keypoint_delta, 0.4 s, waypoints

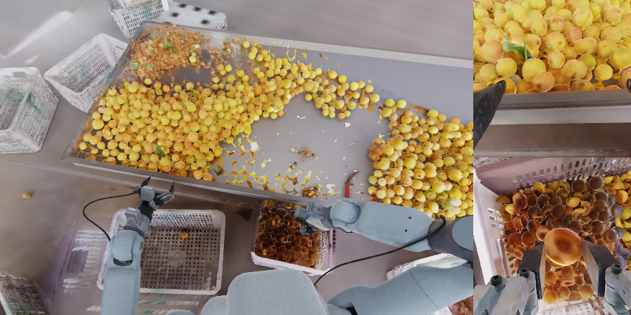R 234 1095 305, -34 93 15, 37 -1 93, 33. L -310 970 459, 19 29 94, 98 2 -20, 101. Camera 1492, -1 87 50, 100 1 0

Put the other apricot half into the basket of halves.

R512597490500498502494500491
